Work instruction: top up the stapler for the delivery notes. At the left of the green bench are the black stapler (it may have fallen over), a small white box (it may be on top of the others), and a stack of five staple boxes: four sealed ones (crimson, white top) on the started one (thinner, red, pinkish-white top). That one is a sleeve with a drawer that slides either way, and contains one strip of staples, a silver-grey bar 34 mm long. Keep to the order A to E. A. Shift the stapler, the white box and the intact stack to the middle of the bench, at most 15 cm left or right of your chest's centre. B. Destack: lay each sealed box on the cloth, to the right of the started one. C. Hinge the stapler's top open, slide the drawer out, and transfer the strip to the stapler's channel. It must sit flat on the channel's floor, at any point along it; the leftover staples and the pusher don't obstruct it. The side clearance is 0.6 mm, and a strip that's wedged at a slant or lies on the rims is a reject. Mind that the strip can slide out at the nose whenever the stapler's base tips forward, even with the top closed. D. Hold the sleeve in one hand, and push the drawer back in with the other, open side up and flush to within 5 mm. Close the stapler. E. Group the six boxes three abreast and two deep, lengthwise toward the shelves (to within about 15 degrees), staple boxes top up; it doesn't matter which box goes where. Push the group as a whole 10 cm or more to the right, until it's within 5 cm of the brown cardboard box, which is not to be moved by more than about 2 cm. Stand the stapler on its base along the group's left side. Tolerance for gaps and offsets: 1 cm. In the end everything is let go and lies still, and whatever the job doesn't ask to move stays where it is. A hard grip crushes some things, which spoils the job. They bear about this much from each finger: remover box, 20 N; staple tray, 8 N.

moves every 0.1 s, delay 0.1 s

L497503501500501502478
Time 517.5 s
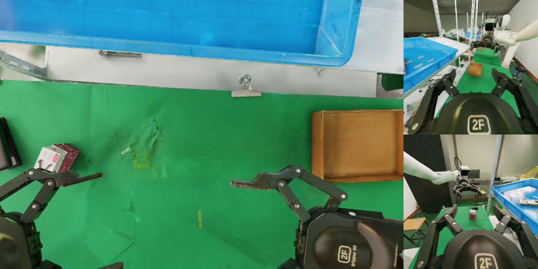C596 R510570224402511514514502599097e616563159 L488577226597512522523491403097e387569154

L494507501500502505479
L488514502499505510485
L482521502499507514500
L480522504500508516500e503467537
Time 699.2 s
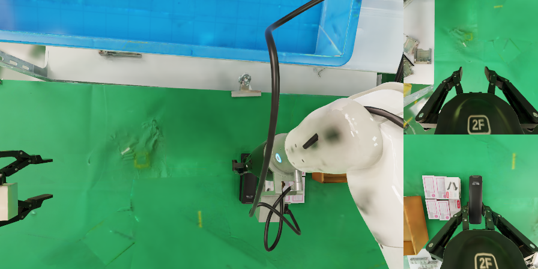C596 R545663226500597475400500500033e563543208 L440639228542591501500501400064e389531179

R510506498500495499490
R506504499
R503505499
R502507499e500500500
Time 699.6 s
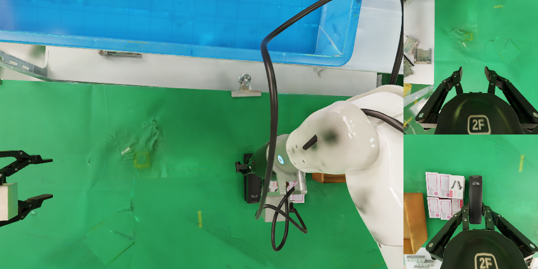C596 R547665225502597476400500495033e563544207 L440639228542591501500501400064e389531179

R502508499
R500504500
R500504501
R500505501
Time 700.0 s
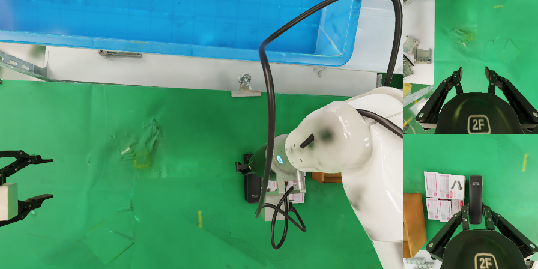C596 R548667225502597475400501495033e562545207 L440639228542591501500501400064e389531179

R500504500
R500503500
hold
hold
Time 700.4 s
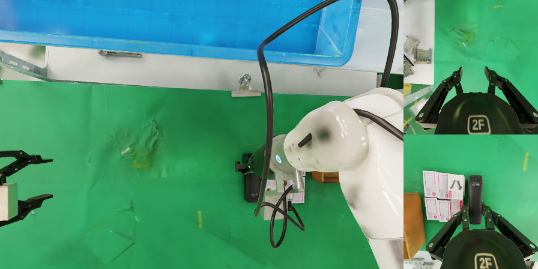C596 R548668225502597475400501495033e562545207 L440639228542591501500501400064e389531179

hold
hold
R500501500500500500514
R500500500500500500507
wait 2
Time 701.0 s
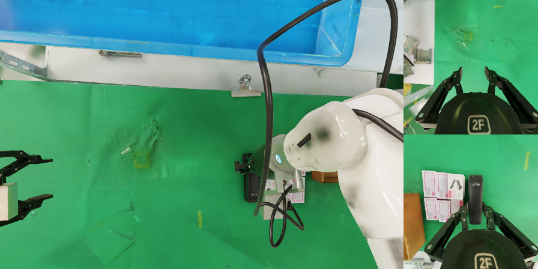C596 R548668225502597476400501495040e562545207 L440639228542591501500501400064e389531179

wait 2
R500496501
R500493502
R500491503
R499491502
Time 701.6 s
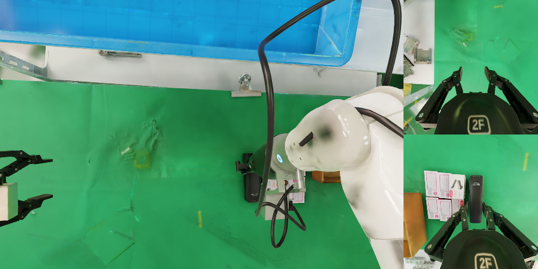C596 R548666226502597475400501495040e562544208 L440639228542591501500501400064e389531179

R501494501
R504498500
R507499500
R509499500
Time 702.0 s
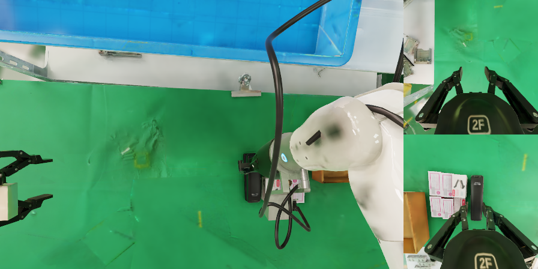C596 R549665226502597475400501495040e563543208 L440639228542591501500501400064e389531179

R509499500
R507499500
R502496501
R498494502
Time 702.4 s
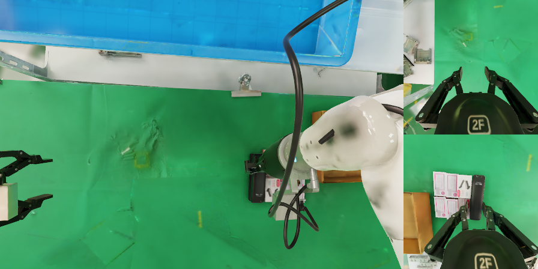C596 R552665226502597475400501495040e565543207 L440639228542591501500501400064e389531179

R496484505
R496476507
R496469510501500501525e497478504
R497465509500500501525
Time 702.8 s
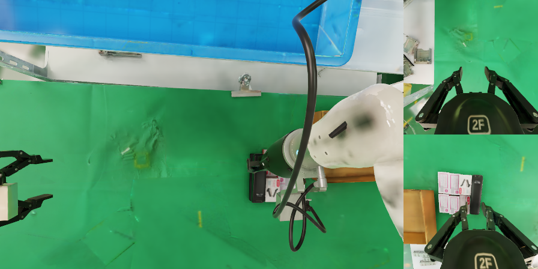C596 R552656228502597476400501495047e564538208 L440639228542591501500501400064e389531179

R499471508500500500517
R498479506501500500505
R498489502
R500496501
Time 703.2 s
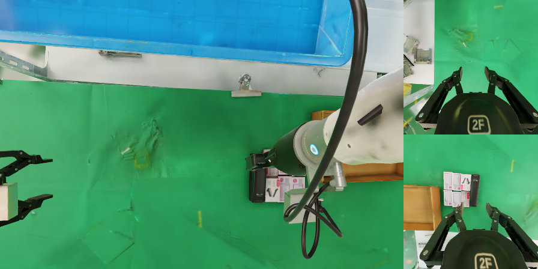C596 R551647231502597476400501495064e562532209 L440639228542591501500501400064e389531179

hold
hold
hold
hold
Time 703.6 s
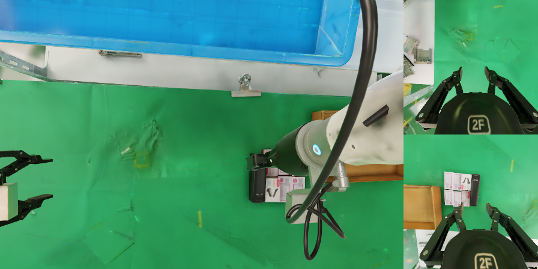C596 R552647231502597476400501495065e563531209 L440639228542591501500501400064e389531179

hold
hold
hold
hold
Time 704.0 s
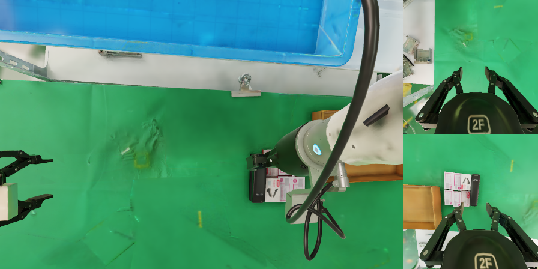C596 R551647231502597476400501495065e563531209 L440639228542591501500501400064e389531179

hold
hold
hold
hold
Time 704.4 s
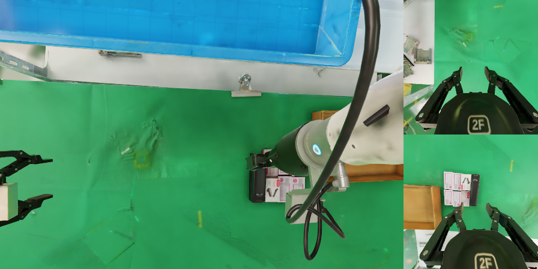C596 R551647231502597476400501495065e563531209 L440639228542591501500501400064e389531179

done
